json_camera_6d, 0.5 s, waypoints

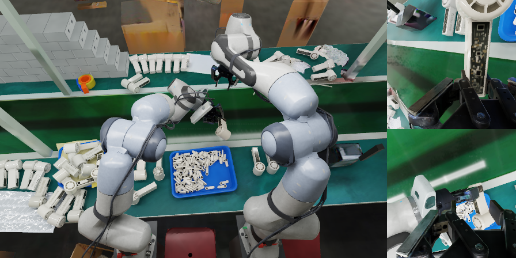R 140 -206 1111, -10 60 79, 94 31 -12, 56. L 156 -43 1245, 76 51 40, -65 58 49, 26. Camera 1192, -1 -52 -86
{"right": {"position": [0.140, -0.206, 1.111], "rotation": [0.313, -0.736, 0.600, 0.945, 0.306, -0.118], "gripper": 0.056}, "left": {"position": [0.156, -0.043, 1.245], "rotation": [-0.019, 0.635, -0.772, -0.646, 0.582, 0.494], "gripper": 0.026}}

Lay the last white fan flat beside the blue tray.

{"right": {"position": [0.173, -0.207, 1.121], "rotation": [0.350, -0.754, 0.556, 0.935, 0.316, -0.160], "gripper": 0.056}, "left": {"position": [0.258, 0.071, 1.226], "rotation": [0.062, 0.794, -0.605, -0.991, 0.123, 0.059], "gripper": 0.000}}
